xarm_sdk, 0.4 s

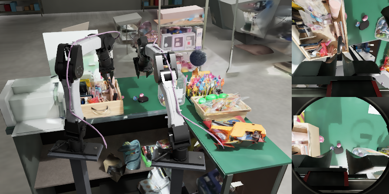R 519 3 150, 58 25 -78, 39 -92 -1, 50. L 350 156 190, 39 -4 -92, 17 -98 12, 18. Camera -804 -187 771, 86 11 -50, 13 -99 0
right.set_servo_cartesian([518.8, 2.9, 149.9, -179.5, -39.0, 22.4])
right.set_gripper_position(491)
left.set_servo_cartesian([350.1, 156.4, 190.5, 172.8, -22.2, 12.8])
left.set_gripper_position(173)

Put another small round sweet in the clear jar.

right.set_servo_cartesian([517.6, 10.0, 72.8, -179.8, -33.7, 19.7])
right.set_gripper_position(498)
left.set_servo_cartesian([348.0, 170.4, 184.4, 177.7, -14.0, 17.2])
left.set_gripper_position(0)
